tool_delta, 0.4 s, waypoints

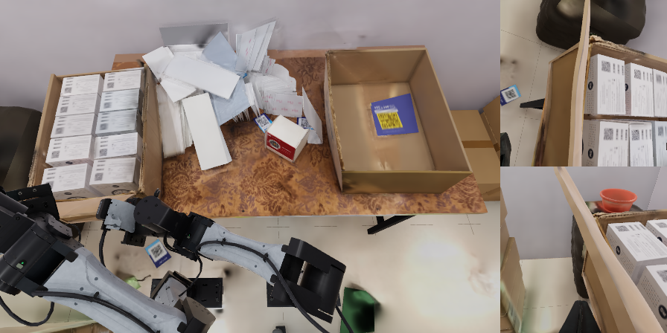R -341 625 142, -97 23 12, 11 -6 99, 0. L -435 531 121, -64 69 32, -16 -53 83, 98. Camera 881, -1 91 41, 100 1 0

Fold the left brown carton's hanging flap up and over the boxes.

R538569497499486496500 L512506455479513498501
